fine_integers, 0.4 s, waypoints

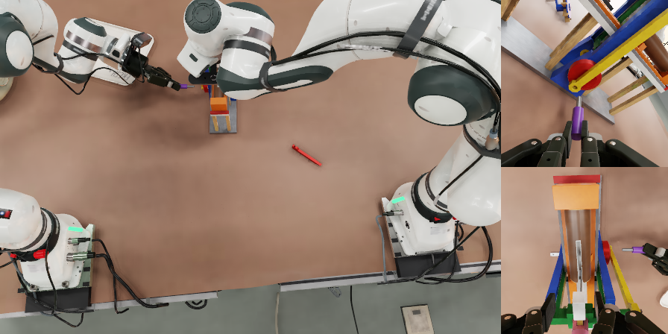R 418 15 218, 36 -3 -93, 7 100 0, 48. L 457 168 50, -42 -83 -36, -70 5 71, 14. Camera -210 -24 1088, 33 -2 -94, -9 -100 -1
41845,1542,21753,998,27683,-178,4842,45689,16783,5004,16145,-10777,1560,1408

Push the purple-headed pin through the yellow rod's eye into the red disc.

42381,1988,21422,980,27586,-184,4787,45689,16783,5003,16141,-10773,1551,27
